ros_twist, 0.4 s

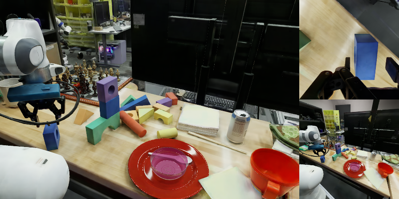R 254 245 99, 0 -1 -100, -72 70 0, 60. Camera -79 -352 522, 76 44 -48, 51 -86 2

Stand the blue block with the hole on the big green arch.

twist: {linear: {x: 0.000, y: 0.000, z: -0.049}, angular: {x: 0.00, y: 0.00, z: 0.00}}
gripper: {position: 0.060}
